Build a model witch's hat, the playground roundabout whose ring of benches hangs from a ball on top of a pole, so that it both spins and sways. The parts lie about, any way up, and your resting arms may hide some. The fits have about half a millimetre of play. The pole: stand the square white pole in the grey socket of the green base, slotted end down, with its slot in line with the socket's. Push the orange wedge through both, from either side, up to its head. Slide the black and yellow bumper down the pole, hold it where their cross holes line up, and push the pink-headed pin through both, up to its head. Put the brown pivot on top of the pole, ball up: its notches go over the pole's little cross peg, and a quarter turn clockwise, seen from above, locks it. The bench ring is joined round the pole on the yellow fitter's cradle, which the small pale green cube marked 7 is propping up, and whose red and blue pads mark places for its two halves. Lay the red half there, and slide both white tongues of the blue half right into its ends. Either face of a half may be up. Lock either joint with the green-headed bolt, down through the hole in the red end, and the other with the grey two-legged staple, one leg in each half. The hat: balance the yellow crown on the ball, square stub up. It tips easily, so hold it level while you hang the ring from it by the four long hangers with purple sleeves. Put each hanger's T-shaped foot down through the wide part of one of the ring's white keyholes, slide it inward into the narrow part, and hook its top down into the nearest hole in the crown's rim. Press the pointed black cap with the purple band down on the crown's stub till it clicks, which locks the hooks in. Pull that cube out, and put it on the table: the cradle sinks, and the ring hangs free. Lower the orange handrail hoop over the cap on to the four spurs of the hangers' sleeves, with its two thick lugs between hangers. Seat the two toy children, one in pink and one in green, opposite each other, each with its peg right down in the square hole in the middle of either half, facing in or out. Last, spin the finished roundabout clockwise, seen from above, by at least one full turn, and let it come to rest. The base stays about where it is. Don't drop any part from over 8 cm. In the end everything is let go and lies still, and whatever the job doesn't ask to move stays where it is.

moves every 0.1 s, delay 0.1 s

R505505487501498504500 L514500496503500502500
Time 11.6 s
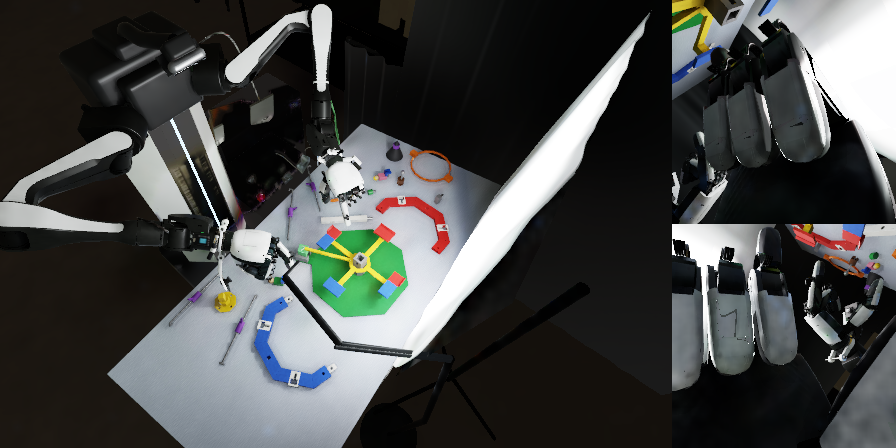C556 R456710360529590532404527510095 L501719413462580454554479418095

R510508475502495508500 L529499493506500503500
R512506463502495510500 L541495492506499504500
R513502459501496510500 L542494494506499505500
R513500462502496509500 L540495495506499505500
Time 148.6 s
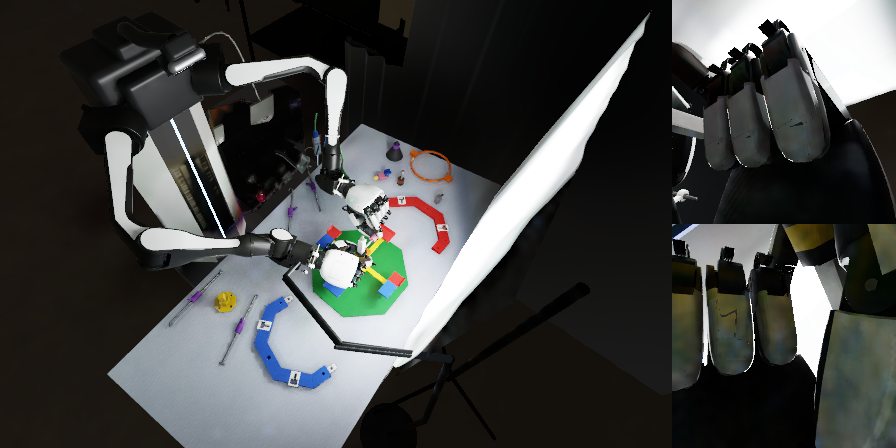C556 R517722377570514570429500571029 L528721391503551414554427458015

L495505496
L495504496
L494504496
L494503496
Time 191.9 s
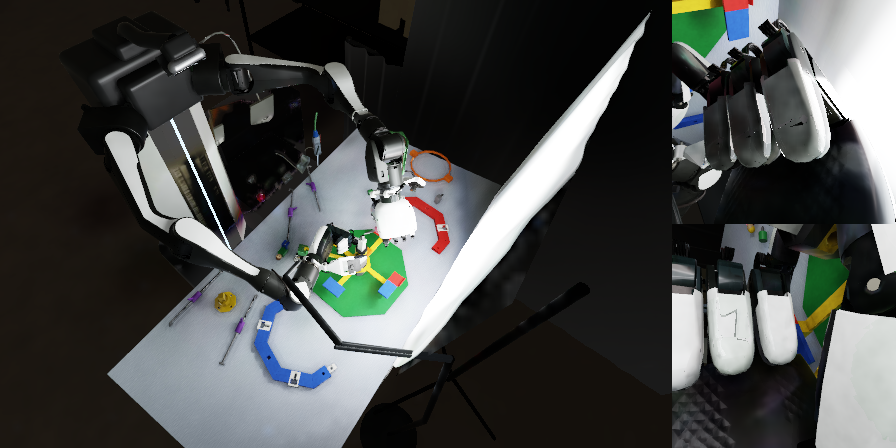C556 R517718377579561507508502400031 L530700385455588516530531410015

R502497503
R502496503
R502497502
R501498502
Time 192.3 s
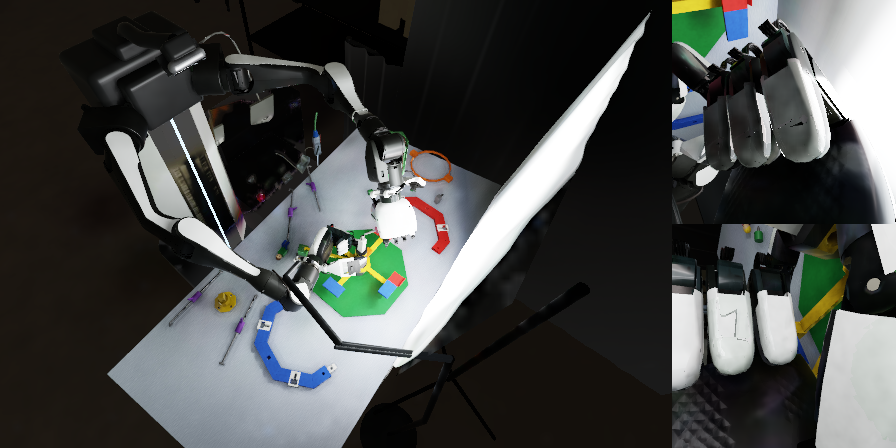C556 R517721377579562506507501400031 L530700385455588516530531410015

R501497502501499498490
R502498503
R502498503
R502498503
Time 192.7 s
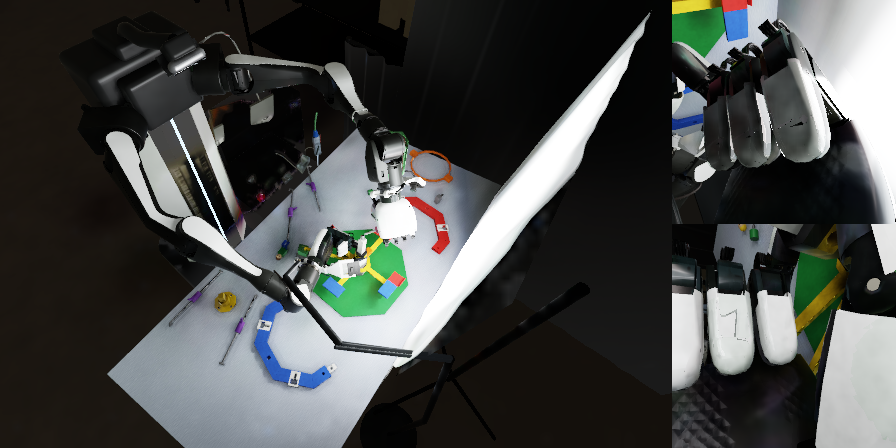C556 R517723377579562506507501400031 L530700385456588516530531410015

R501495503
R502492502
R502491503
R502491502
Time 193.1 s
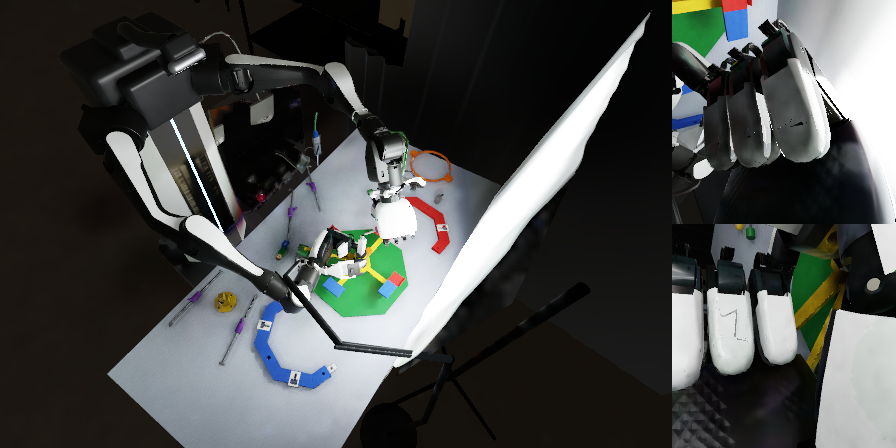C556 R517724377578562506507501400031 L530700385456588516530531410015

R501490502
R502491502
R502492500
R502493501
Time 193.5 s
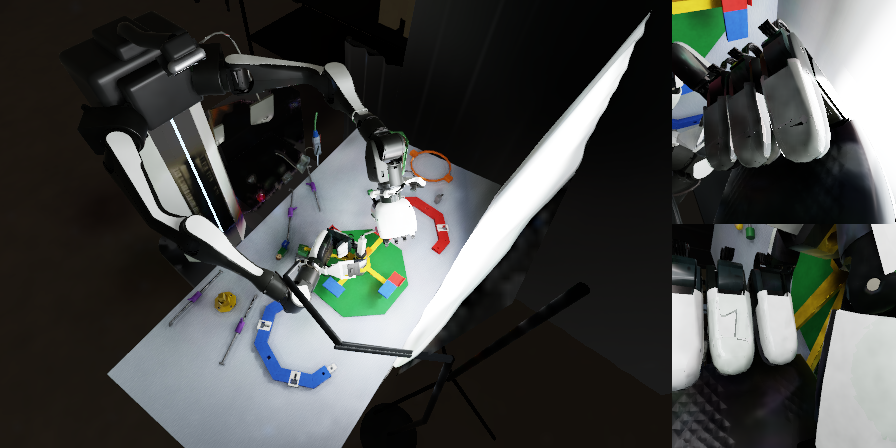C556 R517724378578562506507501400031 L530700385456588516530531410015

R501495501
R501496501
R501497500
R500498501
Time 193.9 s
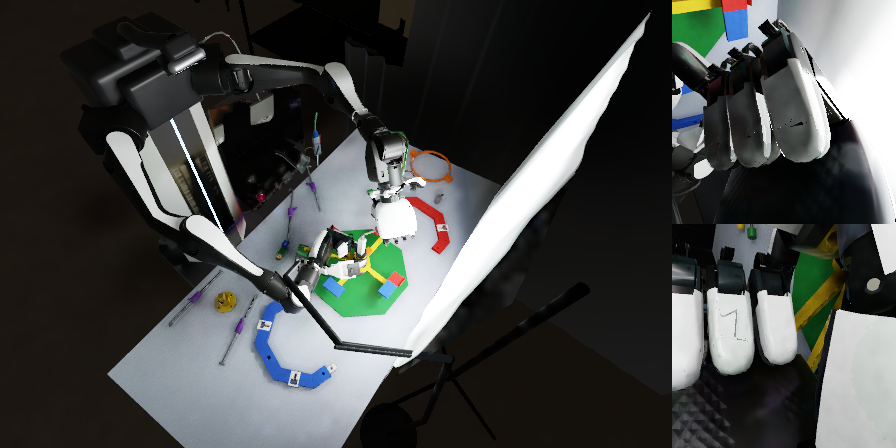C556 R517724378578562507508501400031 L530700385456588516530531410015

hold
hold
hold
hold
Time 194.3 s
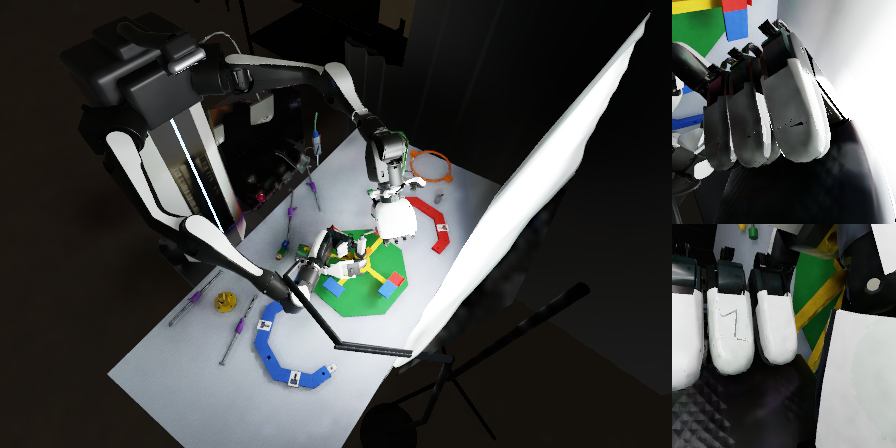C556 R517724377579561507508501400031 L530700385456588516530531410015

L508502509495498500490
L517504518489497499490
L520506523484495498490
L523508526482492496490
L516507519481492495490
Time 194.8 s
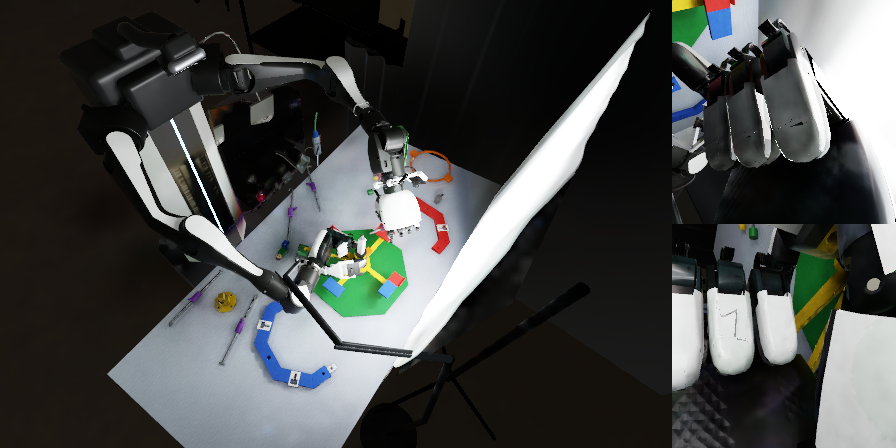C556 R517724377579561507508501400031 L534701388458591499533515407015

L510506513482492495490
L505505509482492495490
L501505506482492495490
L495505508481493495490
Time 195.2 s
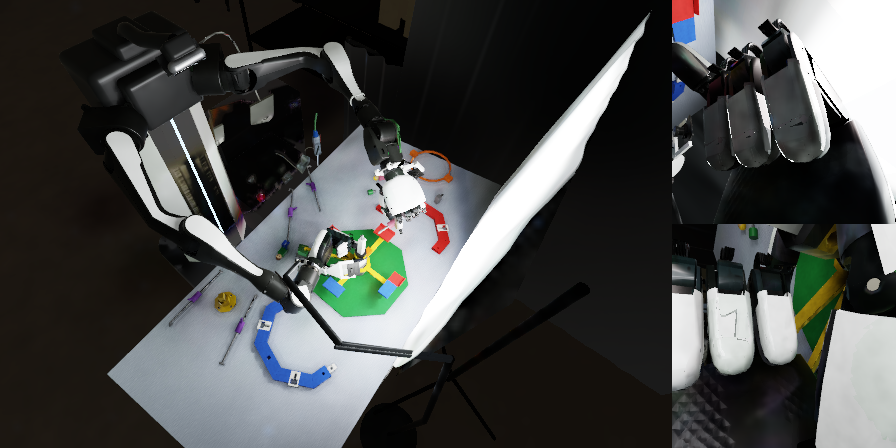C556 R517724377579561507508501400031 L539704392465589472544489411015

L491505509481493496490
L489503514481493499490
L488501518482492500490
L486498519482492499490
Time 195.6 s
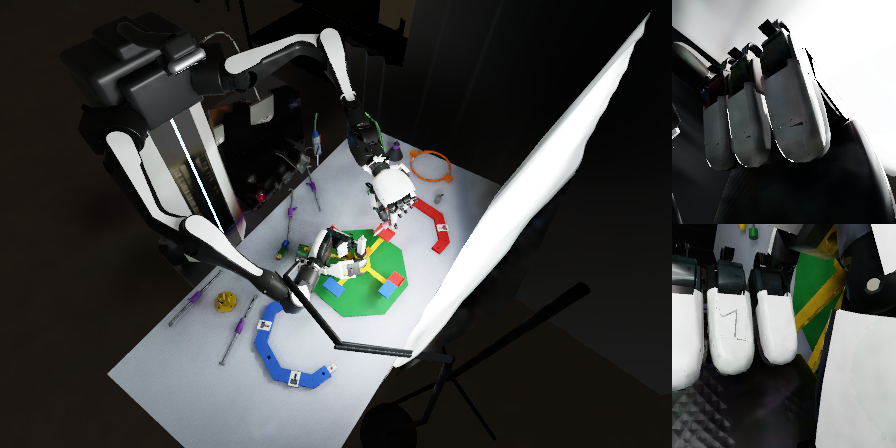C556 R517724377579561507508501400031 L534706394471579446552465422015

L483495518482492499490
L474495512482494498490
L468496506483496498490
L471499501488499499490
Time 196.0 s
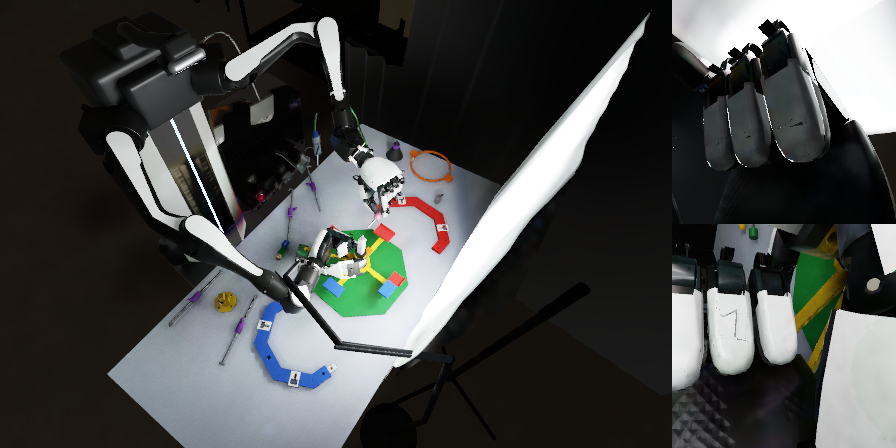C556 R517724377579561507508501400031 L528704400479563425558446439014

L475499500491500500490
L478499500493500500490
L480499500494500500490
L483500500495501501490
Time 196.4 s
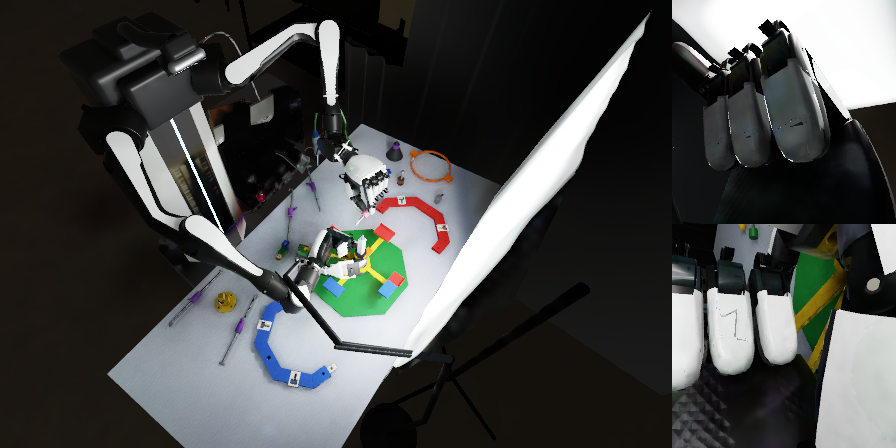C556 R517724377579561507508501400031 L520702400481553418557438446014

L486500500495501501490
L489500500496500500490
L490500500497500500490
L490500499497501501490
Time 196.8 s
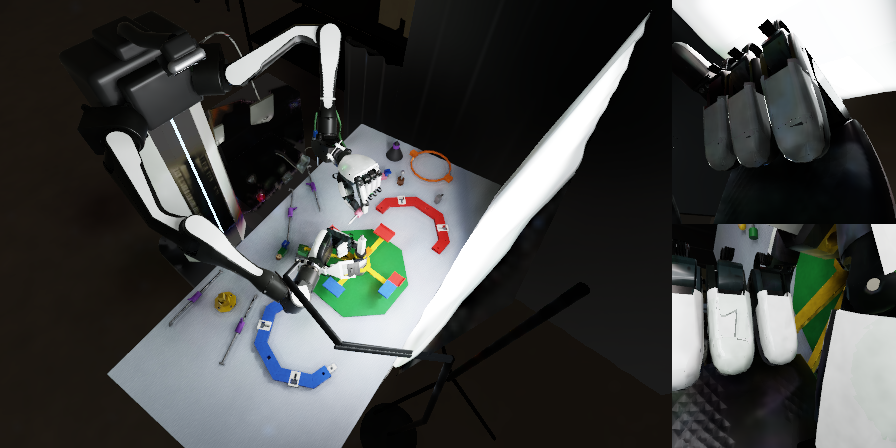C556 R517724377579561507508501400031 L516702401481548415557435450014

L490500500
L491500500498500500490
L494500500
L496501499
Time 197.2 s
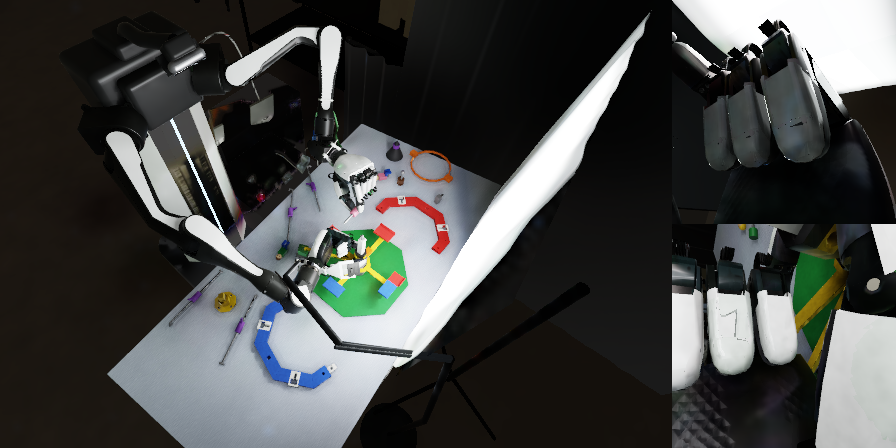C556 R517724377579561507508501400031 L513701401481546413557433452014

L498501500
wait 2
L512508498500500501490
L524515497500499502490
L533523497499498500490
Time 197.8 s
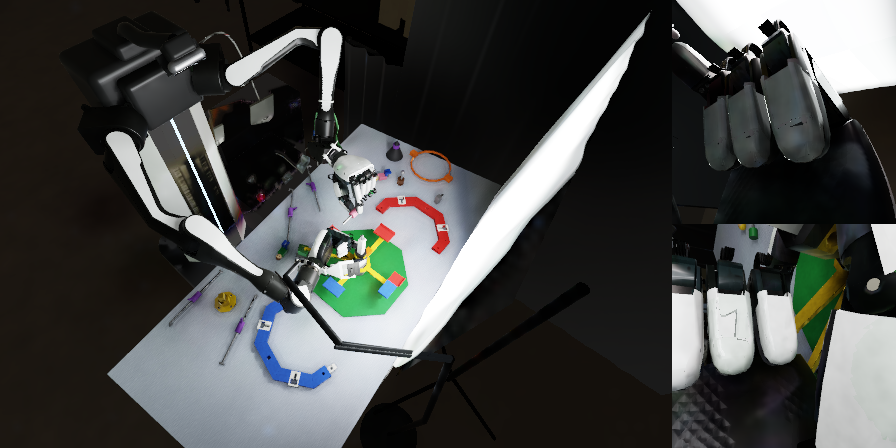C556 R517724377579561507508501400031 L514703400479544413558434452014

L532526496498499499490
L524524495498501498490
L519523494498501498490
L517521495498500498490
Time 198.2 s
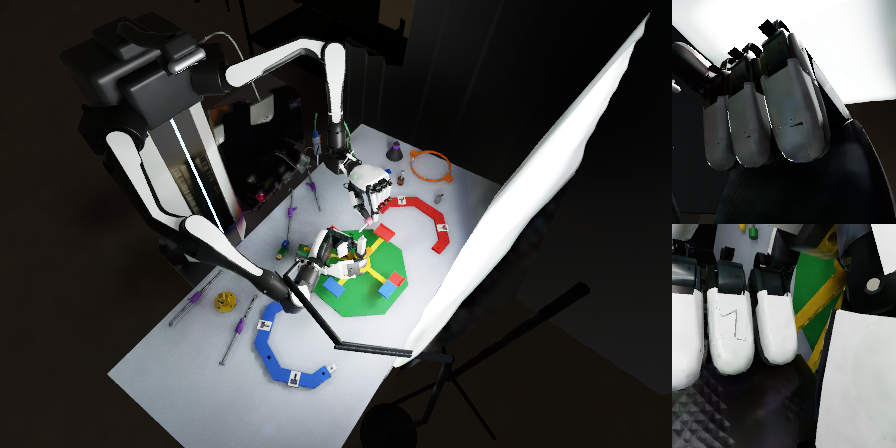C556 R517724377579561507508501400031 L524711398480542412558432454014

L515520496498500498490
L512517496
L509513497499500499490
L504509495499500499490
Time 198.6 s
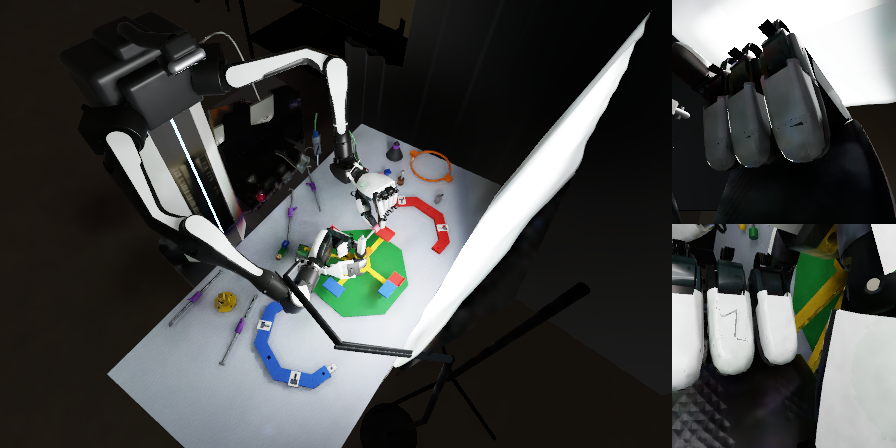C556 R517724377579561507508501400031 L530717397480540411556430456014

L500506493
L498505492499500499490
L498505492
L498504492498500500490
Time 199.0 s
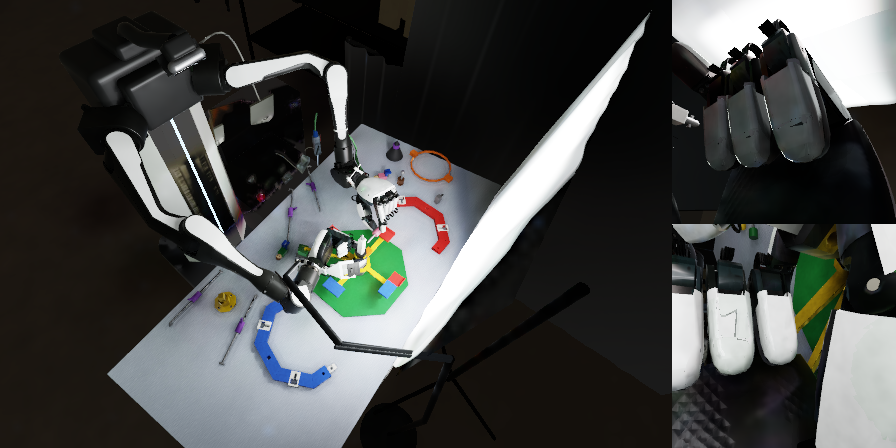C556 R517724377579561507508501400031 L530720395481540410556429456014

L498503492
L499503494
L499501497
hold
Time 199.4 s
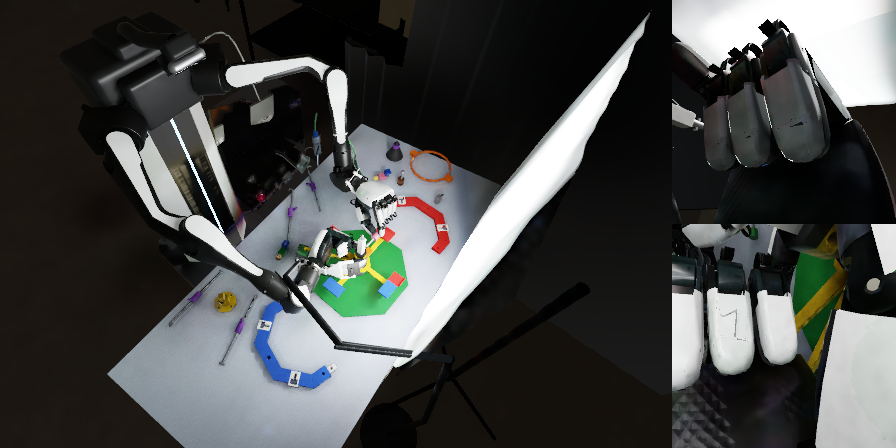C556 R517724377579561507508501400031 L529721393480539410556429457014

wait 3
R500498499
R500496498
R500494498
R500494498500499499490
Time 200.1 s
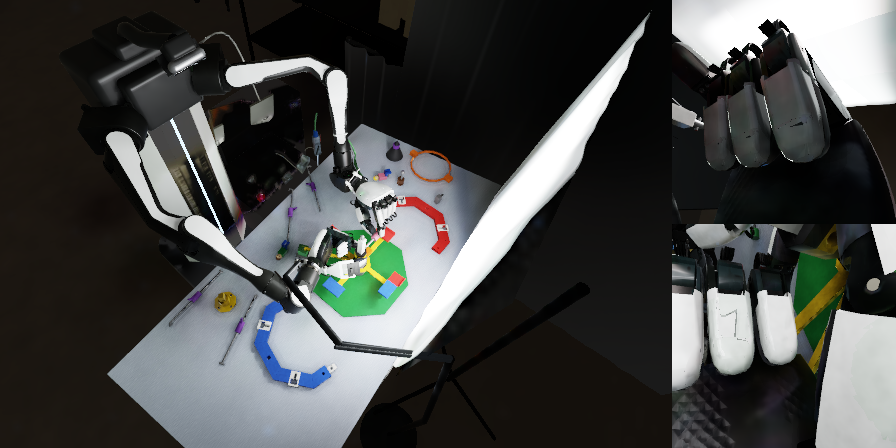C556 R517723377579561507508502400031 L529721393480539410556429457014

R500496499
hold
hold
hold
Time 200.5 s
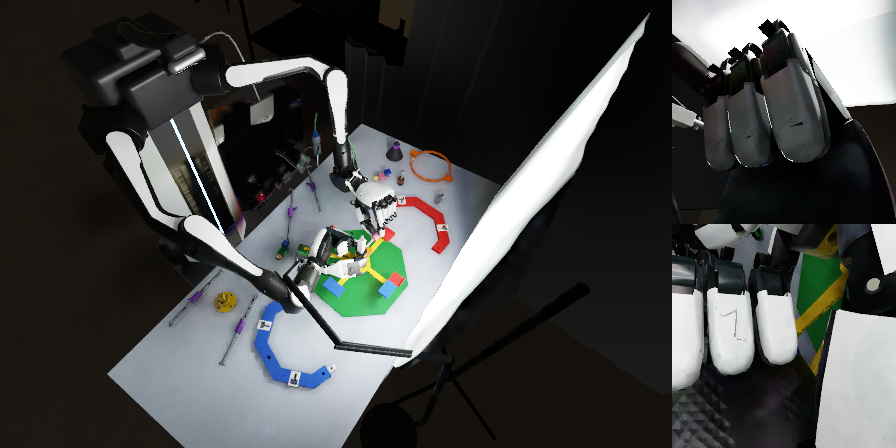C556 R517721377579560508508502400031 L529721393480538410556429457014

L500500498500500499490
L498500497
L497500496
L496500496
L496501496
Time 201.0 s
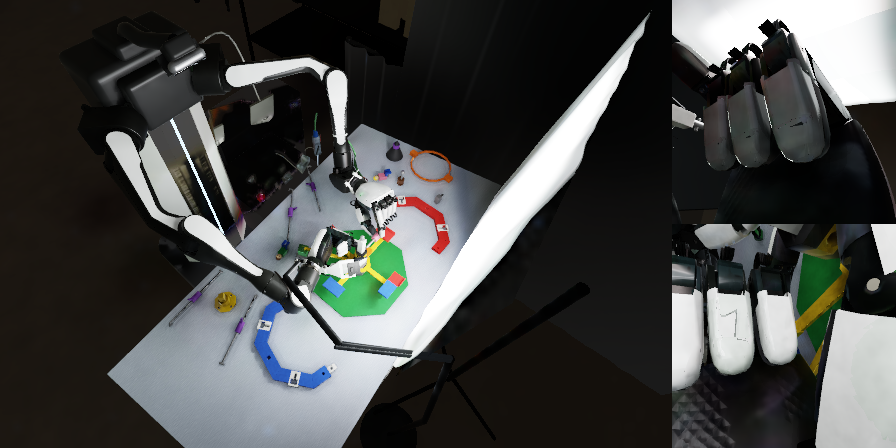C556 R517721377579560508508502400031 L529721392482539410555428458014

L495501496
L495501496
L495501496
L495502496
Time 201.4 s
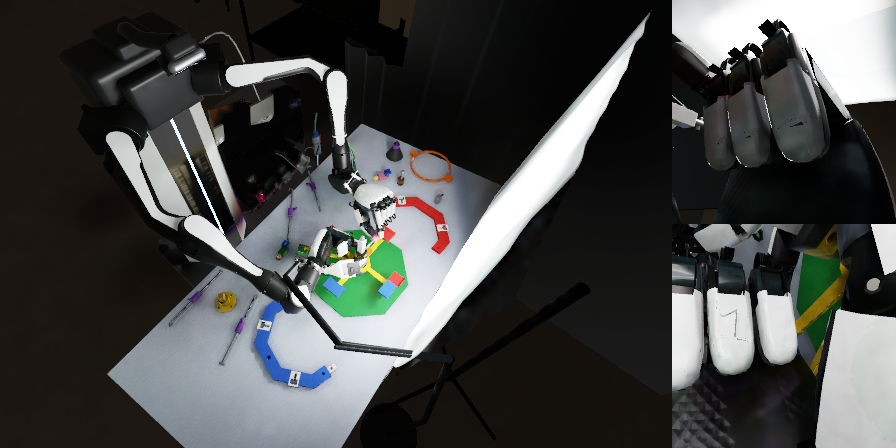C556 R517721377579560508508502400031 L528721391482538409555427458014

L495501496
L494501495
L493501494
L500500500500500500490
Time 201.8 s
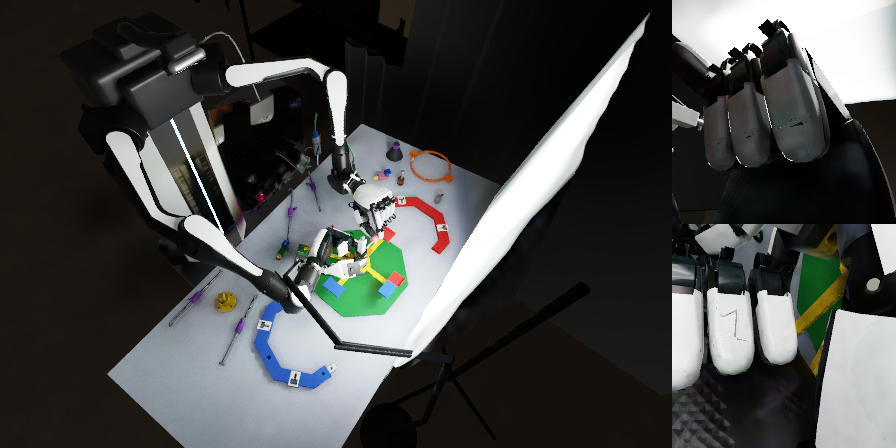C556 R517721377579561508508502400031 L528721390483539410554427458014

hold
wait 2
L496503499500501501490
L494504499501501503490
L493506499501501503490
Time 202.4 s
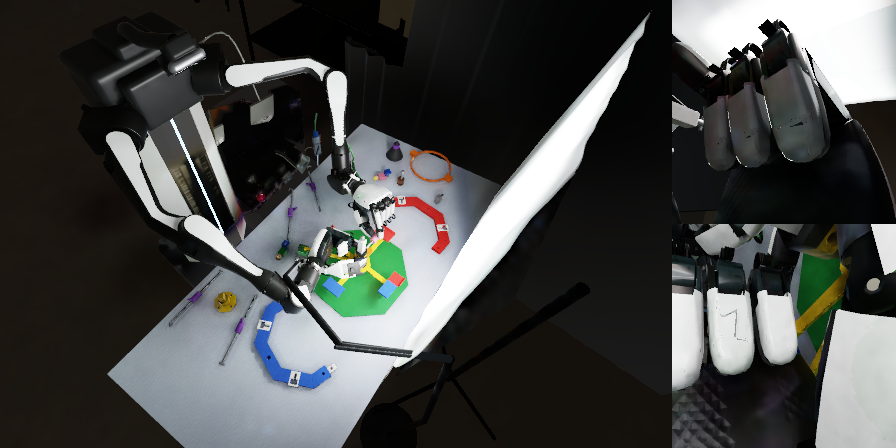C556 R517721377579561508508502400031 L528721390482539410555428458014

L493506500501501503490
L495505500
L498503500
L499503500
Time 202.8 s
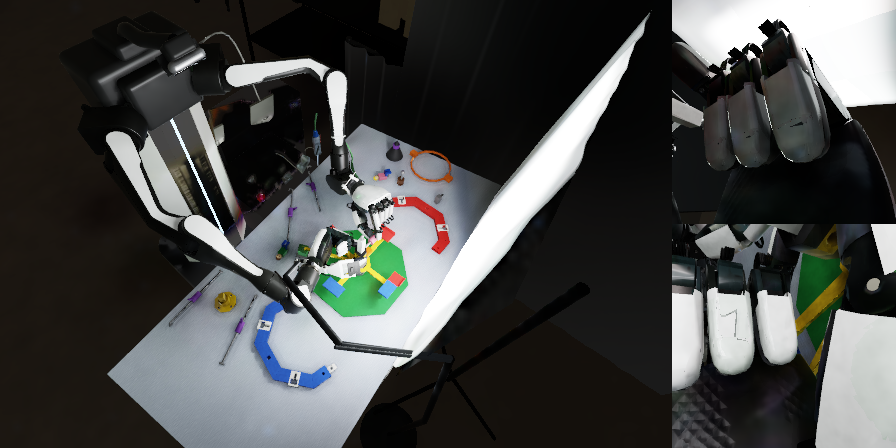C556 R517722377579561508509502400031 L527721390481539410556429458014

L501501499500500500490
L502499498
L501497499499500500490
L500495501
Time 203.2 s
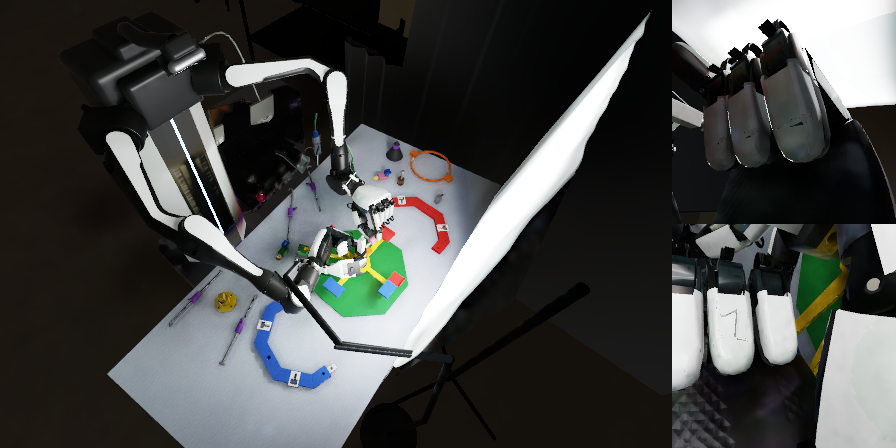C556 R517722377579561508509502400031 L527721390481538410557429458014

L501496501
L499499502
L496502503501500499490
L496505502
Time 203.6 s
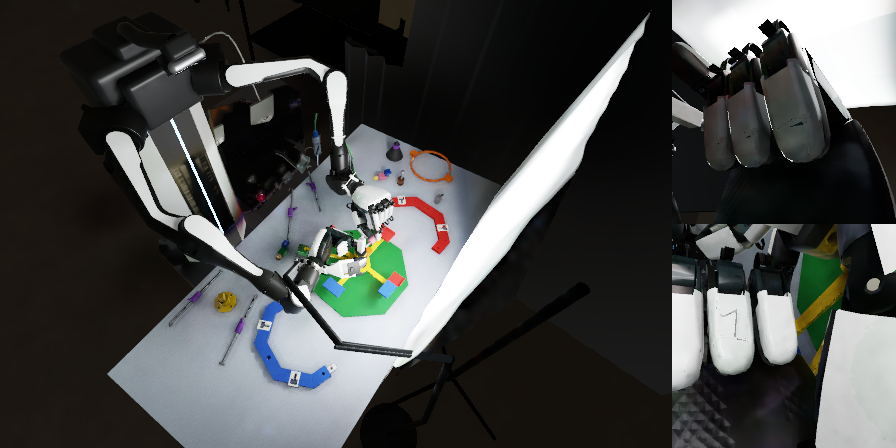C556 R517721377579561508509502400031 L526721390481538410557429458014

L496507500501501501490
L500500500500500500490
L500500500500500500490
hold
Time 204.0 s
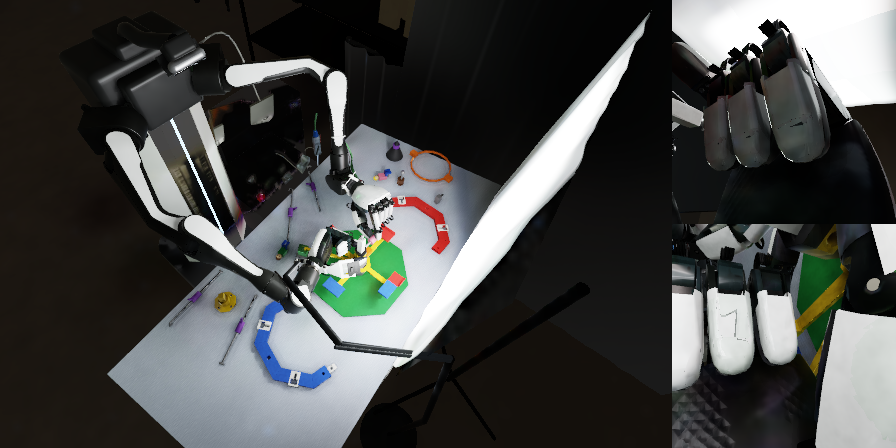C556 R517721377579561508509502400031 L526721390481538409556429458014

hold
L499501499
L498500497
L497500496
L496501496
L496501496
L496501495
L495500495
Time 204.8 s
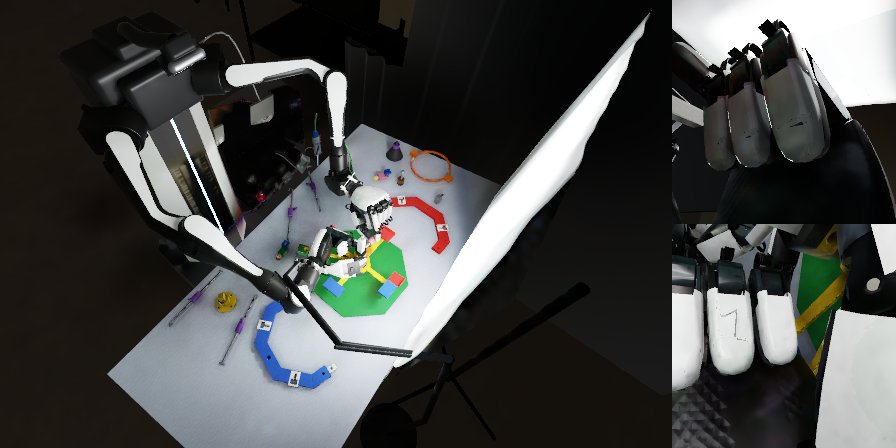C556 R517721377579561508509502400031 L525721389481538410556429458014

L495500495
L496500497
L498501498
hold
